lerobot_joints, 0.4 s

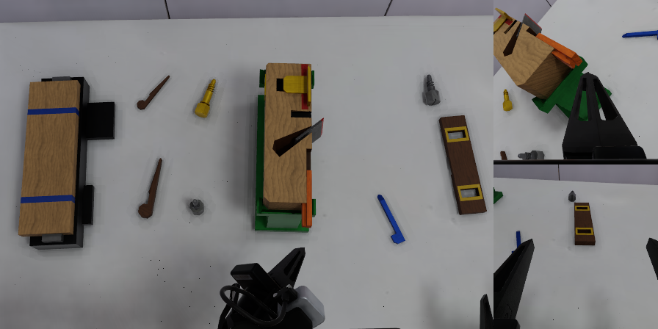R joints -1 -2 -1 0 3 -2, 124 -321 126, 100 5 -2, 5 -100 4, 94. L joints -82 92 -34 -42 42 20, 187 -14 159, 76 -57 -31, -64 -61 -46, 0. Camera 75 57 913, 30 0 -95, -2 -100 0
{"right_j1.pos": -0.8, "right_j2.pos": -2.5, "right_j3.pos": -0.8, "right_j4.pos": 0.3, "right_j5.pos": 3.4, "right_j6.pos": -2.4, "right_grip.pos": 100, "left_j1.pos": -81.7, "left_j2.pos": 91.7, "left_j3.pos": -34.3, "left_j4.pos": -42.0, "left_j5.pos": 42.5, "left_j6.pos": 19.6, "left_grip.pos": 0}

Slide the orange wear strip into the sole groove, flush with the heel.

{"right_j1.pos": -0.8, "right_j2.pos": -2.5, "right_j3.pos": -0.8, "right_j4.pos": 0.3, "right_j5.pos": 3.4, "right_j6.pos": -2.4, "right_grip.pos": 100, "left_j1.pos": -79.4, "left_j2.pos": 94.8, "left_j3.pos": -35.2, "left_j4.pos": -45.3, "left_j5.pos": 39.9, "left_j6.pos": 21.2, "left_grip.pos": 0}
